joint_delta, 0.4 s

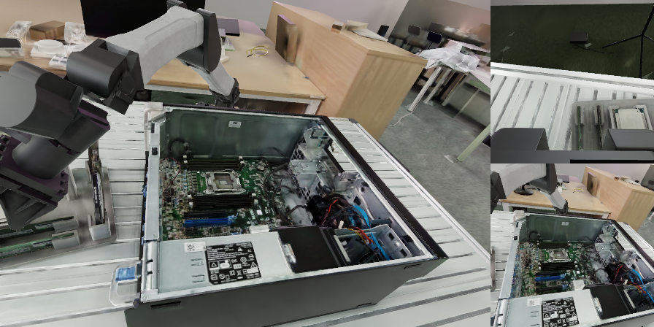R joints -4 143 133 -36 26 36, 615 -94 94, 58 -48 -66, -72 -68 -14, 16. Camera 764 221 464, -77 -10 -62, -29 93 22

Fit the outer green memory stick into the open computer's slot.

R498514496496503497500
